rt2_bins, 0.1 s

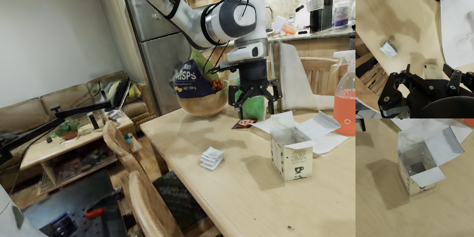R 649 33 126, -14 -13 -98, 92 -39 -8, 88. Camera 229 -387 416, 35 85 -39, 86 -46 -23

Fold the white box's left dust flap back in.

0 128 126 128 127 127 127 1
